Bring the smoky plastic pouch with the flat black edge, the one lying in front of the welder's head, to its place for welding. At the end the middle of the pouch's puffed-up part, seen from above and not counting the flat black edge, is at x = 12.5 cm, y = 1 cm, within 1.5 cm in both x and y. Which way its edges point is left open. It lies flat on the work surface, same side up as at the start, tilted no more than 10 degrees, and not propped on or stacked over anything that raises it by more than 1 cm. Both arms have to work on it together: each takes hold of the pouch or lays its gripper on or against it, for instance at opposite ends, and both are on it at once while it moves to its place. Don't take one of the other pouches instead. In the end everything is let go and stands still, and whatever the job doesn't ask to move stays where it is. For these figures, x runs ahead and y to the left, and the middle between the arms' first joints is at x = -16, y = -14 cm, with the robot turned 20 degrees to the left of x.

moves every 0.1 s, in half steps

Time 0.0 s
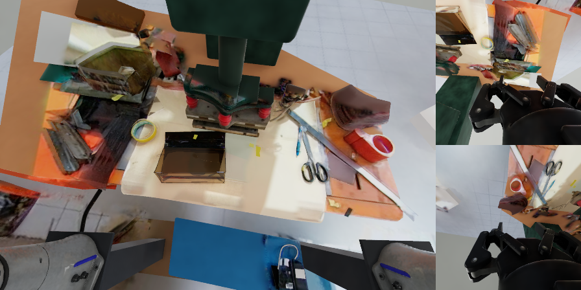C565 R647562307502589546400501501089e631516159 L384559313499587549400497503089e395517162

R488504498498500500460 L506506497498500500460
R477510496498500500460 L511512494496500499460
R442524491494500503460 L528528487491500497460
R411536487491500506460 L545544478487500494460
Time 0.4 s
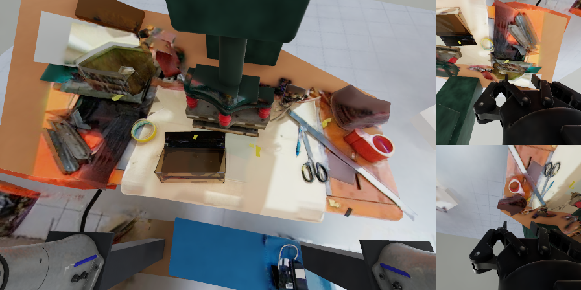C565 R643564307501590544400501500063e631516159 L385561312499588547400497504062e395517163

R377550480487500508460 L566562471482500491460
R360560475485500509460 L577572465480500489460
R351568472483500509460 L581580462478500489460
R349572470483500509460 L581582462478500489463
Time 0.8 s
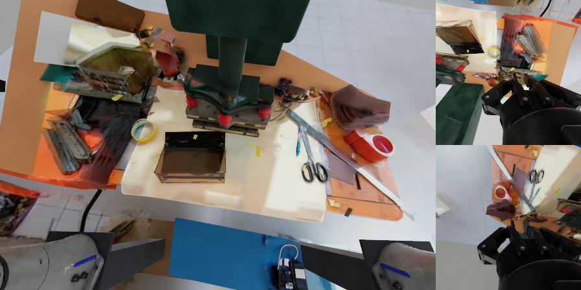C565 R622573304497592538400497498026e635515159 L395571308503592538400501505022e393517163

R351574472484500511469 L579584462478498488473
R352574478484500511478 L579584462476498488482
R353576482484500511487 L577586463476498488492
R351580484484500511500 L575586463476498490500
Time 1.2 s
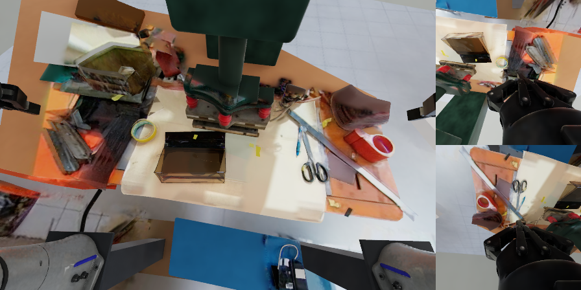C565 R602582299492595531400493497000e638511164 L404582304507595529400506505000e391515165

R352584486483500509500 L573588463476498490500
R350586487483502509500 L574588467476498490500
R350586489481502509500 L572590472478498489500
R346584489482500511500 L571590474480498489500
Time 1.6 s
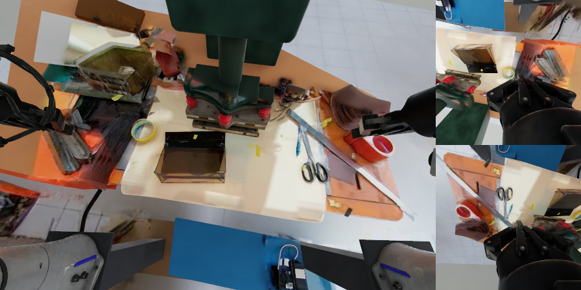C565 R579597295488596523401488497000e637501178 L415597297513598515401512505000e387509172

R344586492482500511500 L569592476480498489500
R341588492480500512500 L569594476478498489500
R340592490480500512500 L569594476478498489500
R338594491478500512500 L567596477478498491500
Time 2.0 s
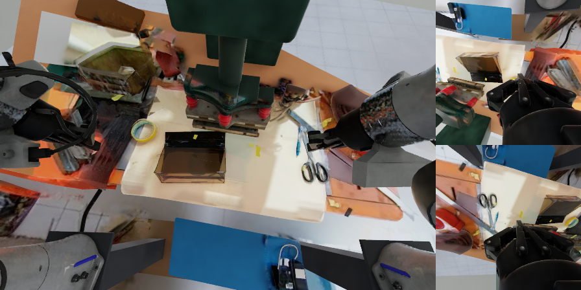C565 R558610292484597516401484496000e629493198 L425610293518598503402518504000e386501184

R338596489478502512500 L565596477478498491500
R336598489478502512500 L565598477478498491500
R344596492480502512500 L561594480478498491500
R356592498480502512500 L556590481480500491500
